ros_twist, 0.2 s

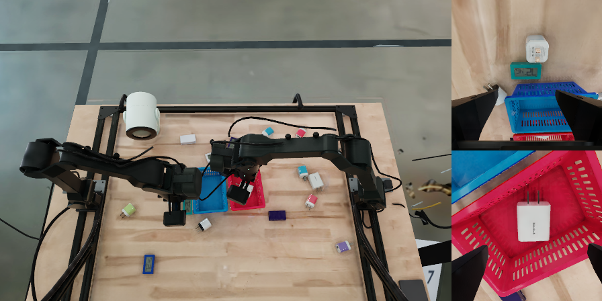R 46 -64 100, 0 0 -100, 91 -41 0, 79. L -11 140 85, 1 -20 -98, 100 3 1, 79. Camera -273 -5 1031, 42 1 -91, 0 -100 -1

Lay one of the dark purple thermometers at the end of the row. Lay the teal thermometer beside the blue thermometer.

right_twist: {linear: {x: 0.149, y: 0.066, z: -0.008}, angular: {x: 0.08, y: 0.00, z: 0.06}}
right_gripper: {position: 0.080}
left_twist: {linear: {x: 0.000, y: 0.000, z: 0.000}, angular: {x: 0.01, y: 0.02, z: -0.01}}
left_gripper: {position: 0.079}
